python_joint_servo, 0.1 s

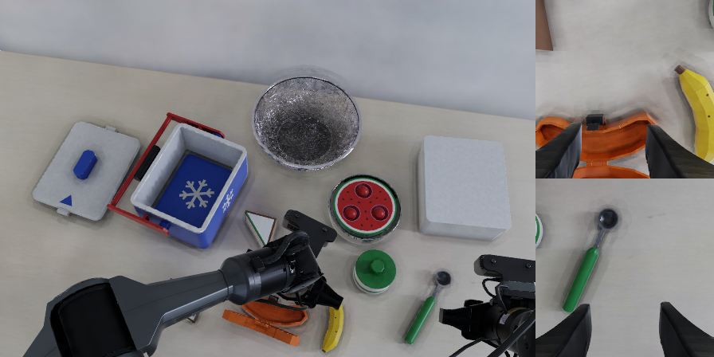R joints 9 67 -39 2 46 -2, 244 -295 147, 33 1 -94, 0 -100 -1, 46. L joints -50 111 -78 8 55 -38, 264 -2 91, 16 -1 -99, -30 -95 -4, 44. Camera 8 -3 963, 45 7 -89, 16 -99 0
right.servo_j([0.154, 1.164, -0.682, 0.034, 0.801, -0.030])
right.gripper.move(0.046)
left.servo_j([-0.871, 1.934, -1.370, 0.147, 0.956, -0.664])
left.gripper.move(0.044)

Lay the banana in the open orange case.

left.servo_j([-0.939, 1.984, -1.441, 0.110, 1.008, -0.718])
